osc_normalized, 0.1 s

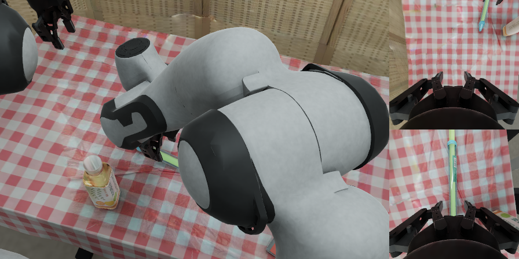R 439 94 73, -3 -14 -99, -97 25 0, 58. L 631 417 203, -1 -17 -98, -100 4 0, 58. Camera -54 -105 927, 55 13 -83, 24 -97 0

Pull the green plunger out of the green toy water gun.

[-0.002, -0.002, -0.068, 0.000, 0.000, 0.000, -0.36, 0.000, 0.000, 0.000, 0.000, 0.000, 0.000, -0.37]
